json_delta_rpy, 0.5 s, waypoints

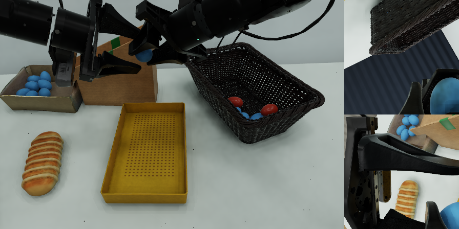R 421 68 212, 29 77 -56, 36 -63 -68, 33. L 425 87 212, 25 -85 -46, 88 1 47, 64. Camera 29 13 416, 75 2 -66, 1 -100 -2

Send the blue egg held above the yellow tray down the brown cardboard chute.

{"right": {"position": {"x": -3.9, "y": 6.2, "z": 3.8}, "rotation": {"roll": 1.0, "pitch": 0.0, "yaw": 1.3}, "grip": 0.23}, "left": {"position": {"x": -3.6, "y": -5.1, "z": -2.9}, "rotation": {"roll": -0.5, "pitch": 0.4, "yaw": -1.0}}}
